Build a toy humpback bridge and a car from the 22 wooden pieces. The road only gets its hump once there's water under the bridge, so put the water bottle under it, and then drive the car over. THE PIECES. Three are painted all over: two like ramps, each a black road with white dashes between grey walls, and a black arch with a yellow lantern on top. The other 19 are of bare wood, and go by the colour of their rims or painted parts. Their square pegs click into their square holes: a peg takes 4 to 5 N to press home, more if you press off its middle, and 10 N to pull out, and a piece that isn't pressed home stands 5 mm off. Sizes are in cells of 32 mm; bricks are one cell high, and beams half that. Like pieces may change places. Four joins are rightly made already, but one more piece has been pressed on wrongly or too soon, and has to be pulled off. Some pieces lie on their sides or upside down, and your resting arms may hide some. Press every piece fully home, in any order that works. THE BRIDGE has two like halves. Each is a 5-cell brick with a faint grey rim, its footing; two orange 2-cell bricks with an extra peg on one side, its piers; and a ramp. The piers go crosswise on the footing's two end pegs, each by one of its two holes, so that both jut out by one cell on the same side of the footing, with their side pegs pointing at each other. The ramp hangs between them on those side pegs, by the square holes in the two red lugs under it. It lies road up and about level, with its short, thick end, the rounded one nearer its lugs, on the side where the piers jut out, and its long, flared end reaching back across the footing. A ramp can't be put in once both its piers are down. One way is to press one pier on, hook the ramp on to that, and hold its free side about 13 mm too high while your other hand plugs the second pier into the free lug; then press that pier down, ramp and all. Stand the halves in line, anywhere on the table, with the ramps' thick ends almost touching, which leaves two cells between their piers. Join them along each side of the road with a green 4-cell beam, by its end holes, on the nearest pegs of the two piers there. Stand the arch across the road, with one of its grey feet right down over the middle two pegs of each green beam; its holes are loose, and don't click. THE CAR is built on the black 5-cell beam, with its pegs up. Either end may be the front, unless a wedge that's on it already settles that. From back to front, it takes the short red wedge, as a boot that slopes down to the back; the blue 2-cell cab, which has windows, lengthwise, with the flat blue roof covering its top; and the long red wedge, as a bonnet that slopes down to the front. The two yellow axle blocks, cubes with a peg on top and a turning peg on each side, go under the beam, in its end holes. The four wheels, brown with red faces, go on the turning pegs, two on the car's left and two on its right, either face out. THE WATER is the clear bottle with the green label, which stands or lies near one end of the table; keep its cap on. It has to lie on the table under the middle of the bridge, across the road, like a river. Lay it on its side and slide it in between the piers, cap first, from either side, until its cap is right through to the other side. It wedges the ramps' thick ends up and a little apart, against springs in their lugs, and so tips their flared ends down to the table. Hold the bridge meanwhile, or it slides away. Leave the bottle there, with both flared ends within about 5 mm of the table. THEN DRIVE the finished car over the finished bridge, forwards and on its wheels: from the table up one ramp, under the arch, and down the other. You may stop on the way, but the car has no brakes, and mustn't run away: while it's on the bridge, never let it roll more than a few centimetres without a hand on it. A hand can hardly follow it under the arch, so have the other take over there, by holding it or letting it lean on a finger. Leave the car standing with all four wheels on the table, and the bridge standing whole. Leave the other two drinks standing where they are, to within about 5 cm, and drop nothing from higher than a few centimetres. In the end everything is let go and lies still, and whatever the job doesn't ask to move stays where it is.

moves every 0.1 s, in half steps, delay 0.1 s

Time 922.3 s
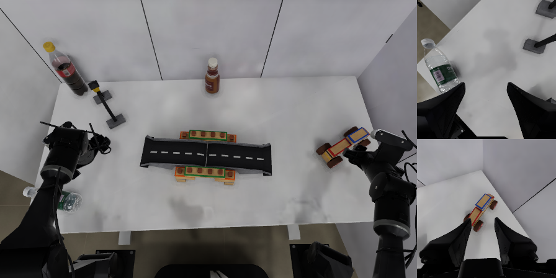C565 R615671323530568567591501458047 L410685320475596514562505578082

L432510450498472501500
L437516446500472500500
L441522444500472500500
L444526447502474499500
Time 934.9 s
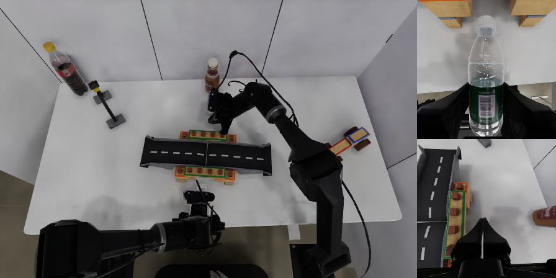C565 R504695360443582507510498599000 L495705280498597524600504492060

R496502491 L513484501502502495490
R496502491 L513484501502502495490
R497502493 L513484501502502495490
R497502493 L512484502502502495490
R497502493 L512484502502502495490
R498502494 L512484502502502495490
R498502494 L512484502
R498502494 L512484502
R496502495 L512484502
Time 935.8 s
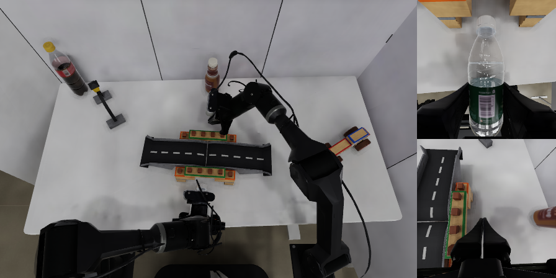C565 R504695360443582506509499600000 L496704280498597524600504492060

R496502495 L509488501
R498502494 L504490500
R498502496 L503492501
R498502496 L503492501
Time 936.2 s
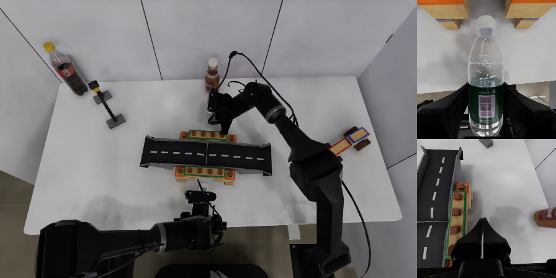C565 R504695360443582506509499600000 L497703280500597525600502492060

R498502496 L503492501
R498502496 L503492501
R498502496 L503492501
R498502496 L503494501
hold
R498502496
hold
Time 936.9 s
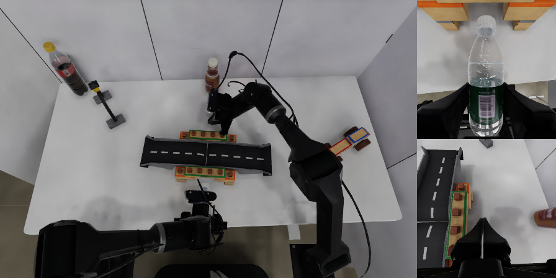C565 R504695360443582506509499600000 L497703280501597525600501492060

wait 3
R500506494 L499510507
R498510490 L498518516503498501490
R497512486 L500526522
R495506489501500502500 L500534526
R494500491 L498530533501500502490
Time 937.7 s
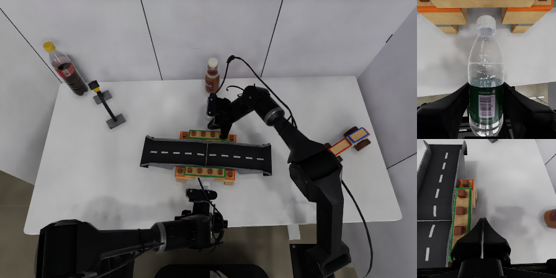C565 R504698356443582502507502600000 L498703282501596527600501491060

R495500493 L497524540
R496496500 L497518545
R496494502 L499514546
R496494502 L504510548
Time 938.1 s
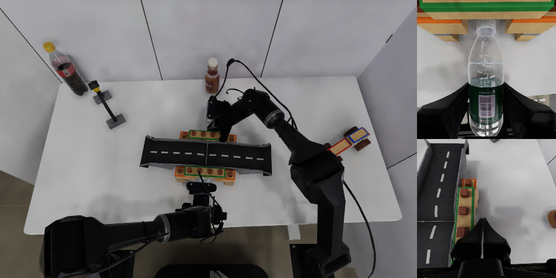C565 R504699355443582503508502600000 L497706288500596527600502492060

R496494502 L506508547
R496494502 L506508541
R496494502 L505508535
R496494502 L506508530
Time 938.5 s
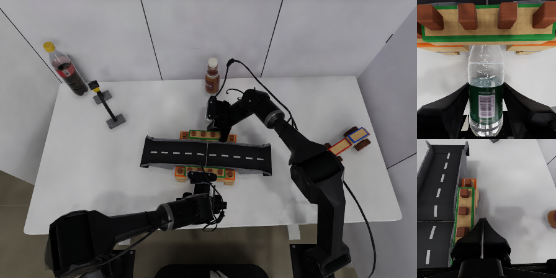C565 R503699355443582503508502600000 L498706295500596527600503491060

R498494501 L508506531
R498496501 L508504531
L509502533
L508502525
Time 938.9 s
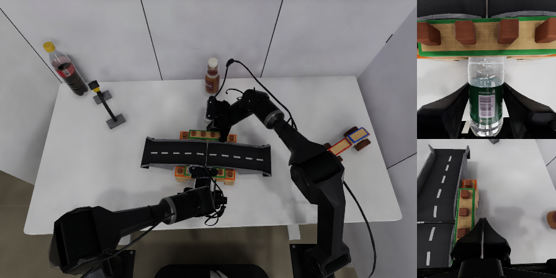C565 R503699355443582504508501600000 L498707299499597526599504491060

L508502525
L508500525
L507500527
L507502527
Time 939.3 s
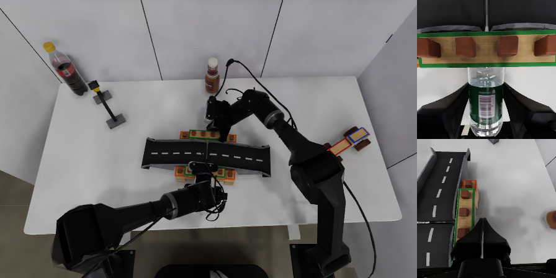C565 R503699355443582504508501600000 L498707302499597526600504491060

L507502527
L507502527
L506502521
L506502515
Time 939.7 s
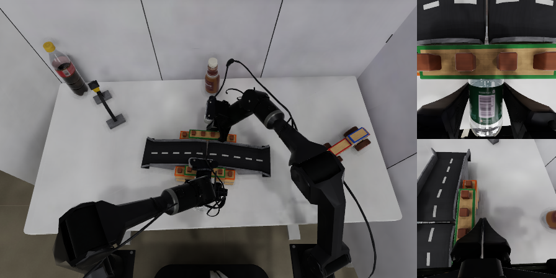C565 R503699355442582504508501600000 L498707304499597526600504491060

L507502512
L506502510
L506502509
L507502506
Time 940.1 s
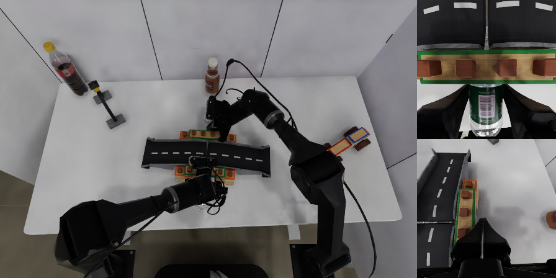C565 R503699355442582504508501600000 L498707305499597526600503491060

L506502504
L506502504
L506502504
L506502504
L506502504
L506502504
L506502504
L503502503
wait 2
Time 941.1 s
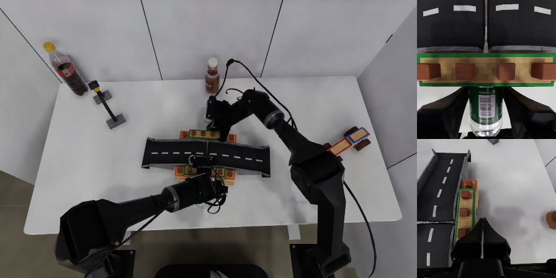C565 R503699355442582504508501600000 L499707306500597526600503491060

hold
L502502499502500499517
L502502499502500499517
L499502498500500500512
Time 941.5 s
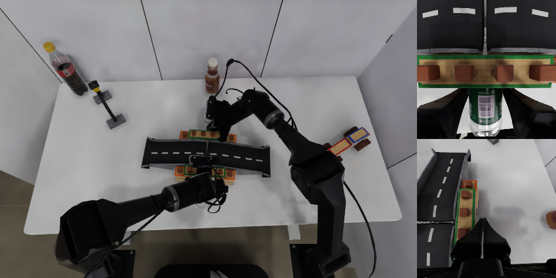C565 R503699355442582504508501600000 L500707307501596527600501491070

L491506495
L488506492
L488508492498498505500
L487508490498498505500
L487508490498498505500
L487508490498498505500
L487508490498498505500
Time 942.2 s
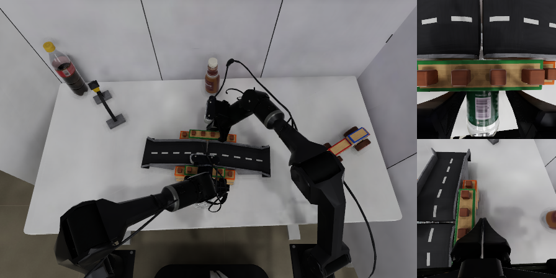C565 R503699355442582504508501600000 L501706308503596528600500491076

L487508490496498506500
L487508490496498506500
L487508490496498506500
L487510488496498506500
L487510488496498506500
L487510488496498506500
L484484483496498506500
L484456476496498506500
